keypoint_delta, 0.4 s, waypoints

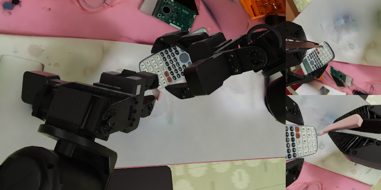R 232 645 231, -40 91 11, -48 -31 82, 75. L 195 579 163, 61 71 34, 4 -45 89, 16. Camera 731, 28 93 25, 96 -29 0

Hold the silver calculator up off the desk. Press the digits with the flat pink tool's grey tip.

R506512504480488494498503476 L465511478498501498487497532
